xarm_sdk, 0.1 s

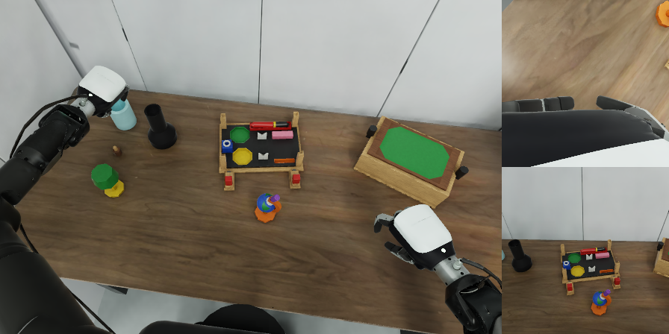R 307 -277 96, 3 36 -93, 74 62 26, 27, tips -55 130 170, -52 174 165, -39 119 98, -57 126 97, -77 128 95. L 581 432 109, 16 10 -98, 88 -47 9, 43, tips 59 121 172, 54 185 164, 41 124 102, 57 127 101, 77 129 98. Camera 37 -9 846, 48 6 -88, 13 -99 0
right.set_servo_cartesian([307.1, -277.2, 96.1, 164.4, -14.6, 133.7])
right.set_gripper_position(237)
right.move_thumb(-55.3, 129.9, 169.5)
right.move_index(-52.3, 173.9, 165.3)
right.move_middle(-39.4, 119.3, 98.1)
right.move_ring(-56.6, 125.6, 97.3)
right.move_little(-76.6, 127.9, 94.6)
left.set_servo_cartesian([581.2, 432.3, 109.0, 174.6, -9.0, 62.7])
left.set_gripper_position(382)
left.move_thumb(58.6, 120.9, 171.7)
left.move_index(53.7, 185.2, 163.9)
left.move_middle(41.3, 124.1, 101.8)
left.move_ring(56.7, 126.6, 100.5)
left.move_little(77.2, 128.8, 98.1)

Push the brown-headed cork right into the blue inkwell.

right.set_servo_cartesian([307.2, -277.2, 96.0, 164.4, -14.6, 133.7])
right.set_gripper_position(279)
right.move_thumb(-55.3, 130.0, 169.5)
right.move_index(-52.1, 173.4, 165.2)
left.set_servo_cartesian([520.3, 436.0, 104.1, 173.9, 2.3, 71.9])
left.set_gripper_position(351)
